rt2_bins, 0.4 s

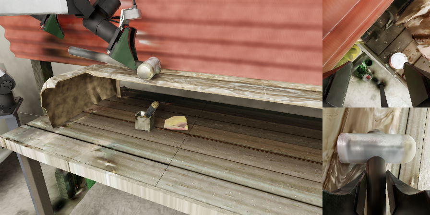R 499 -184 255, 70 -48 -52, -53 -85 8, 32. L 276 295 309, 84 0 -54, 0 -100 -1, 87. Camera 337 -847 408, 32 85 -41, 94 -35 0

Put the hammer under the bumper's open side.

0 128 128 127 128 128 128 255 128 128 128 128 128 128 0
